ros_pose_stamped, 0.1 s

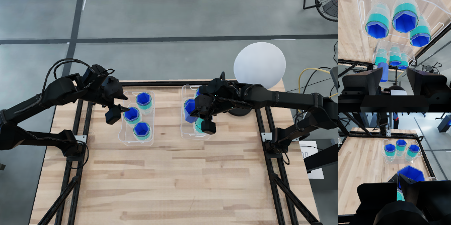R 80 -75 234, 4 70 -71, 100 -2 4, 3. L 118 190 261, 12 -66 -74, 97 22 -4, 48. Camera -285 20 1018, 43 0 -90, -1 -100 -1
right_pose: {position: {x: 0.0804, y: -0.0748, z: 0.2340}, orientation: {x: -0.656, y: -0.652, z: -0.285, w: 0.253}}
right_gripper: {position: 0.0030}
left_pose: {position: {x: 0.1184, y: 0.1902, z: 0.2614}, orientation: {x: 0.575, y: 0.735, z: -0.238, w: 0.270}}
left_gripper: {position: 0.0481}

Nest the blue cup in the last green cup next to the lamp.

right_pose: {position: {x: 0.0748, y: -0.0983, z: 0.2331}, orientation: {x: -0.667, y: -0.640, z: -0.286, w: 0.250}}
right_gripper: {position: 0.0000}
left_pose: {position: {x: 0.1100, y: 0.1992, z: 0.2602}, orientation: {x: 0.574, y: 0.737, z: -0.237, w: 0.267}}
left_gripper: {position: 0.0482}
